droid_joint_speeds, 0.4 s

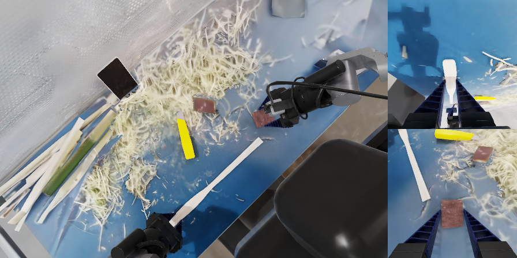R joints 0 -94 36 -135 -73 23 -115, 232 -210 13, 26 55 -79, 91 -42 0, 57. L joints 12 67 -4 -134 78 73 -34, 192 220 13, 0 -38 -93, 100 0 0, 26. Camera 231 95 979, 13 -11 -98, -69 -72 -1

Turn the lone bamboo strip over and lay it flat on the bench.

[-0.17, 0.14, -0.09, -0.18, 0.22, 0.34, 0.35, 0.46, 0.00, 0.00, 0.00, 0.00, 0.00, 0.00, 0.00, 1.00]
